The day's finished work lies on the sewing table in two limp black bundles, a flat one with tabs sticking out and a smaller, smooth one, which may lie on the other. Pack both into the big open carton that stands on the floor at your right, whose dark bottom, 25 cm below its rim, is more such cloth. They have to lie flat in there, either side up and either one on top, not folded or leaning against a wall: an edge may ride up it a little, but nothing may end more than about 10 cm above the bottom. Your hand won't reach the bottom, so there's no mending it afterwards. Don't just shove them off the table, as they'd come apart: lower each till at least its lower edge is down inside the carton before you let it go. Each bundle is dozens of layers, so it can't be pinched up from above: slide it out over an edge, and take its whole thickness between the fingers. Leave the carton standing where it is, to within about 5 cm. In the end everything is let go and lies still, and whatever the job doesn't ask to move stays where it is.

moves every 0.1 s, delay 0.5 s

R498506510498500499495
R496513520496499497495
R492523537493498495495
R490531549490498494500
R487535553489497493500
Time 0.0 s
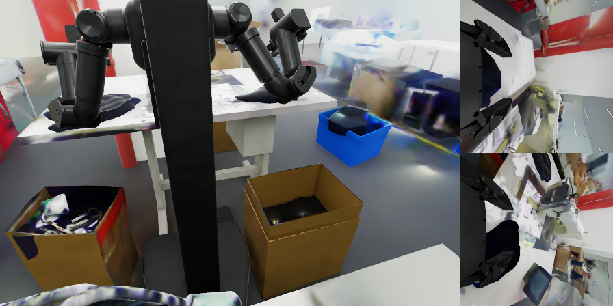C531 R540559574452559565579497561106e557568476 L339562569499529596600499501105e371584450

R487535554489498492500
R488535554489498493500
R487534554489498493500
R489534555489498493500
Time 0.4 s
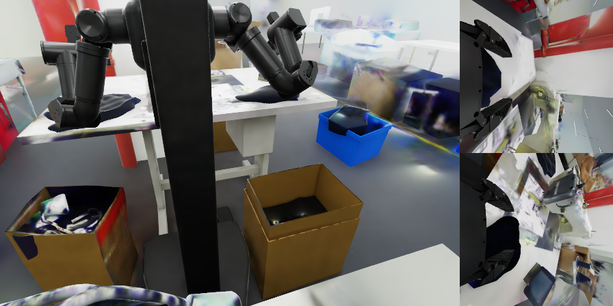C531 R538567588456567560579497561101e563564487 L339562569499529596600499501105e371584450

R489532555489498492500
R492526547491499493500
R493520539493499495500
R495513528495499496500
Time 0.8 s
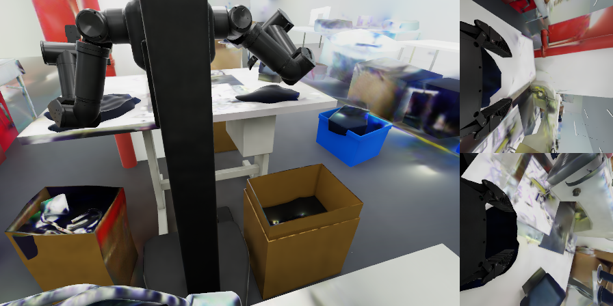C531 R534582610463580548577498563101e567556510 L339562569499529596600499501105e371584450

R496508519497499498500
R497503509
R499502503
hold
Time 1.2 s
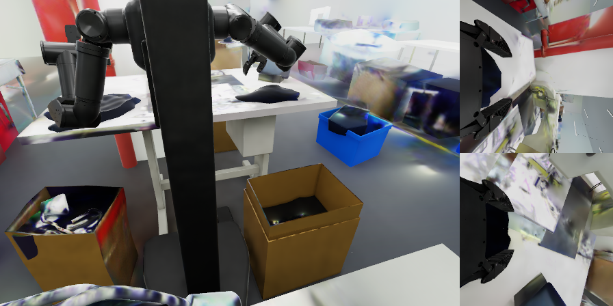C531 R530594628470588536576500565101e563548531 L339562569499529596600499501105e371584450

hold
hold
hold
R500506501499499499500
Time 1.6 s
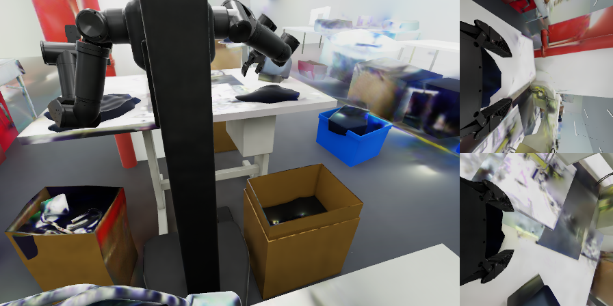C531 R529596633471590533576500565101e559545537 L339562569499529596600499501105e371584450

R501512502
R502523504498498498500
R505531506497497497500
R504535506496496497500
R504534506496496497500
R504528505497497498500
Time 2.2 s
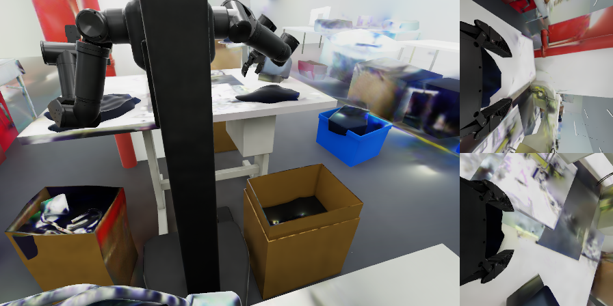C531 R529598634471590532575500566101e558546538 L339562569499529596600499501105e371584450

R503523504497498498500
R503515503
R500511502
R501505501
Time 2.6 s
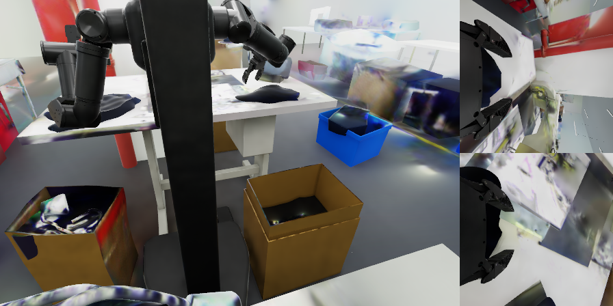C531 R531611636474593527571499570101e555548540 L339562569499529596600499501105e371584450

R501502501
hold
hold
hold
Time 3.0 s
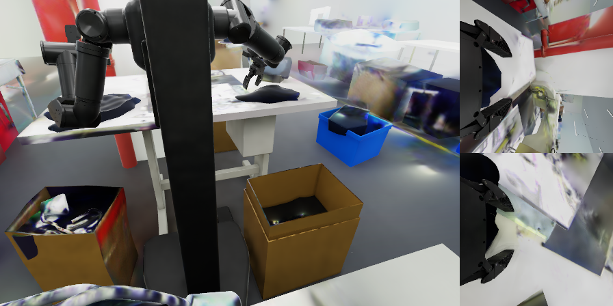C531 R532618638475594524570500572101e552549543 L339562569499529596600499501105e371584450

R500501500
R500502500
R500503500
R500504499
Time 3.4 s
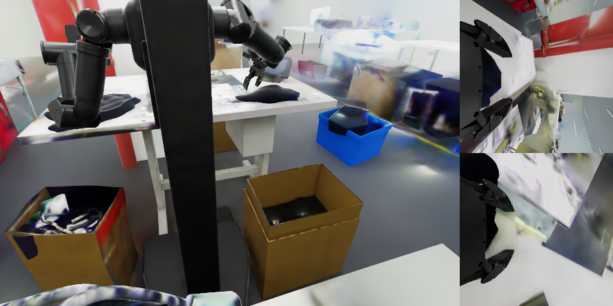C531 R532618638475594524570500572101e551549543 L339562569499529596600499501105e371584450

R500503499
R501503499
R501503500
R501504499
R501504499
R501503499
R501504499
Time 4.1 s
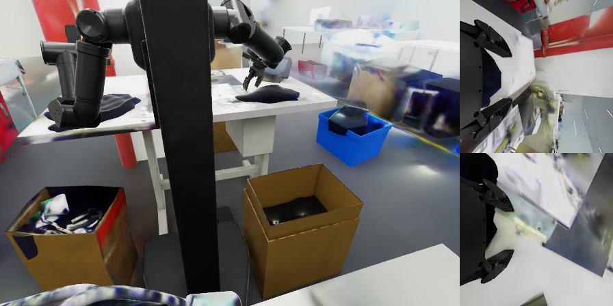C531 R531619638475594524570500572101e551549543 L339562569499529596600499501105e371584450

R500500500
hold
hold
hold
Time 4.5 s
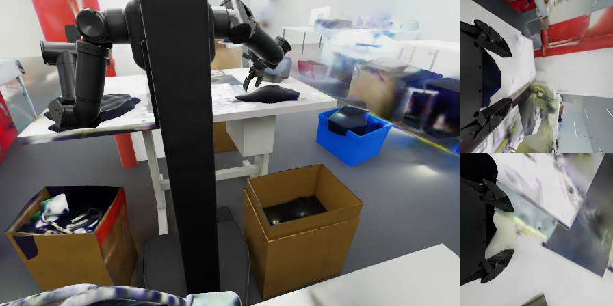C531 R532620638475594525570500572101e551550543 L339562569499529596600499501105e371584450

hold
R501500492499498499500 L496502499497502503495
R502500484498496498500 L492505497495505506495
R507501469496491495500 L485510495491508510500
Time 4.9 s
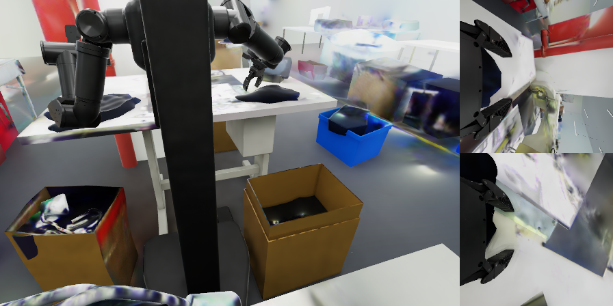C531 R532620638475594525570500572101e551550542 L339562569499529596600499501105e370584449

R509502459495488493500 L479514493487510513500
R512503455494486492500 L476514492486511515500
R512504454494485493500 L477515492486512515500
R517504454495483492500 L478516492486512515500
R519505454495481491500 L477516492486512515500
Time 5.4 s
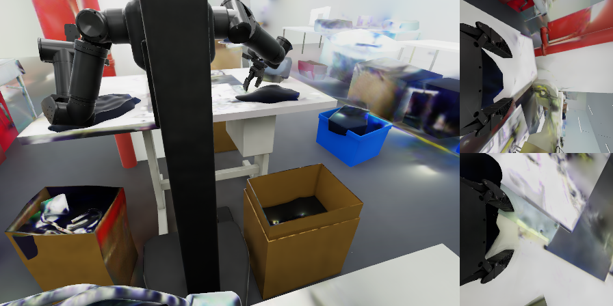C531 R532619632476595520565500576101e555548539 L336564568504535594600507494101e362579447

R523506455495480491500 L478516492485512515500
R525506456496479491500 L477517492485511515500
R530506459497478490500 L477516492486512515500
R532506461497476490500 L477516491486512515500
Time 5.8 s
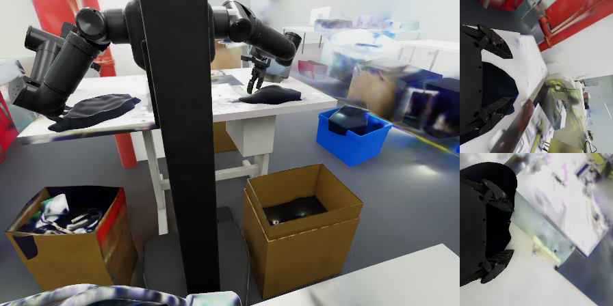C531 R537619616483598510547499588101e565542531 L327568565509554584593525474100e345564441

R535505464497476490500 L477516491486511515500
R537504467498476489500 L478515491486512515500
R534504473498480491500 L477515491485512515500
R528504477498484493500 L476515491485511515500
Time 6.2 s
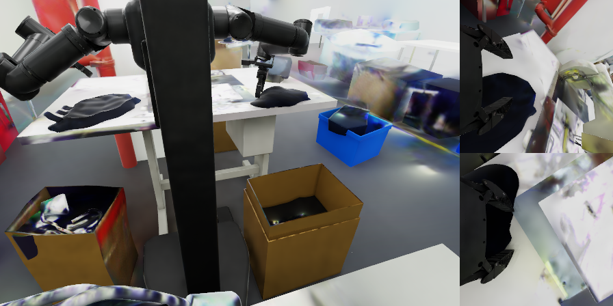C531 R545619601492600504518498598101e574527524 L319574562510571570580536452100e334547440

R520504484499489495500 L477515491486512515500
R515503488499493496500 L477516490486512514500
R506492492499496498500 L477516490485511514500
R500480494 L476514490485511515500
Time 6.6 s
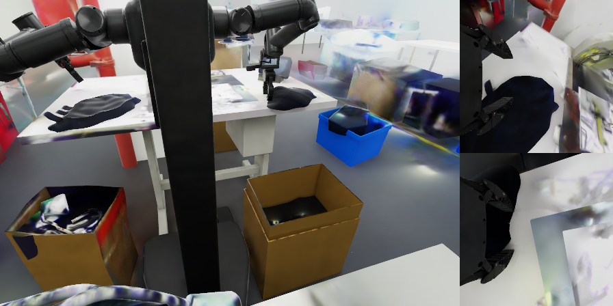C531 R557620590503600503485497599101e575505523 L310579558503585553561540432100e327532443

R494458495501500500500 L476515490485512516500
R492444494502501500500 L477516489486512515500
R500445484507504500500 L477515489486512515500
R507454473511507501500 L477515490485512515500
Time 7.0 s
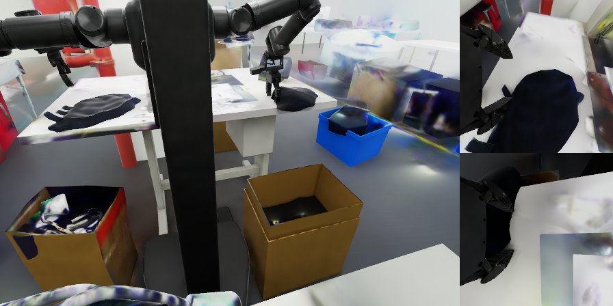C531 R562619586508600503473499596101e573495522 L301584556492593536540536416100e324515449

R519471455515512502500 L477514491485512515500
R526483446520516503500 L477514491486512515500
R530493436520518504500 L481513492488510512500
R529496437521517505500 L486511493490508509500
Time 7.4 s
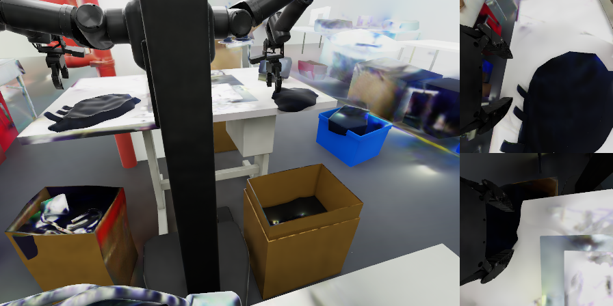C531 R560601583507599507476495597101e569479514 L292589552476595520518525405100e324501460

R527502441524516504500 L489507495493505507500
R524507443525516503500 L492505496495504505500
R515517451526512502500 L496502498498502502500
R511523460527509500500 L499501499
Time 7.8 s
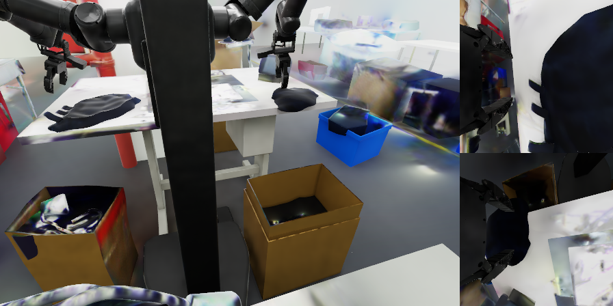C531 R570592565508594533495467594101e563464493 L283594549460591508498508400100e326495469

R503532470527506498500
R500537478527504496500
R494540484527501496500
R494540485528500494500
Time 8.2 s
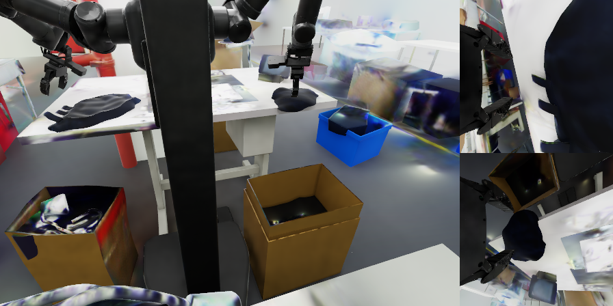C531 R581592546514575565511433574101e563467475 L280596548454589504492500400100e327494474

R494535489523500495500
R494530493518500497500
R497520496513500498500e487550469
R498514498509500498500e482536462
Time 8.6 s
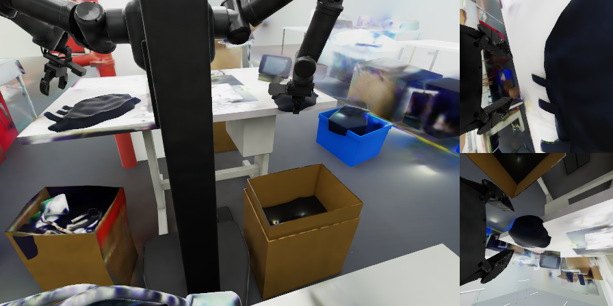C531 R582604538521540589509409539101e574492470 L280596548454589504492500400100e327494474

R502506497505502499500
R501502500
hold
hold
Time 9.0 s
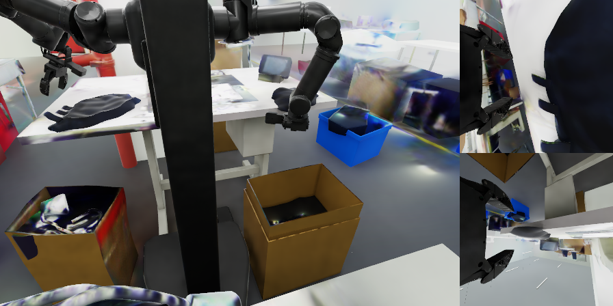C531 R580615535521513597503401513101e578519468 L280596548454589504492500400100e327494474

hold
R500500509501502500466
R501499518502504499466
R500497535505506499470e488521486
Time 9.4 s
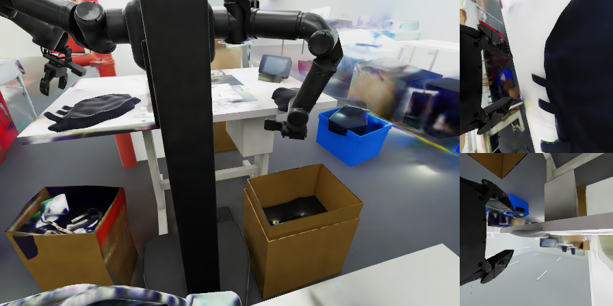C531 R580616534522509597502400509101e575526461 L280596548454589504492500400100e327494474

R500497547506508499485e483531483
R501495544507508499500
R499494538506506499500
R500497525503504500500
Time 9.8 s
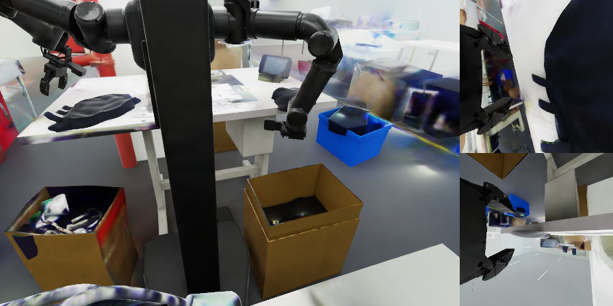C531 R581617537525508596502400508081e574528460 L280596548454589504492500400100e327494474

R499498517502503500500e487517490
R500499508e488511488
R503499502
R502499501
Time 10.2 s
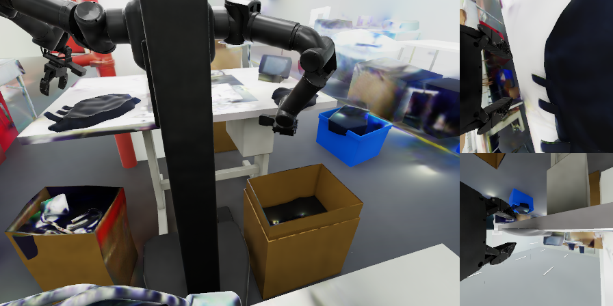C531 R581616553534501594500400502067e570537456 L280596548454589504492500400100e327494474

hold
hold
hold
R501500500500500500460
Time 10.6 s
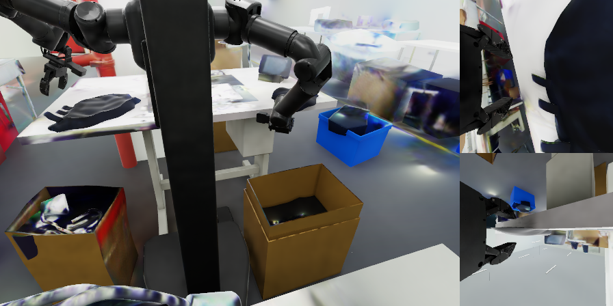C531 R580616557536500593500400500067e567542455 L280596548454589504492500400100e327494474

R500500500500500500460
R500500500500500500460
R500500500500500500461
R500500500500500500472
R500500500500500500485
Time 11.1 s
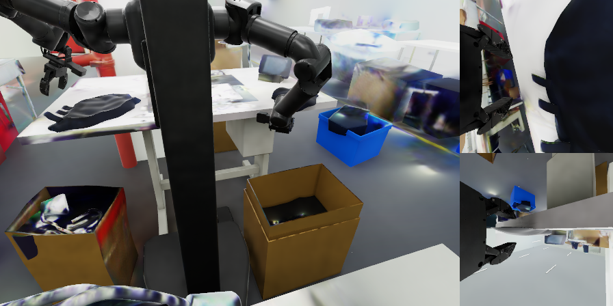C531 R580616557537500593500400500058e567542455 L280596548454589504492500400100e327494474

R500502499499500501492
R500502499499500501493
R500502499499500500493
hold
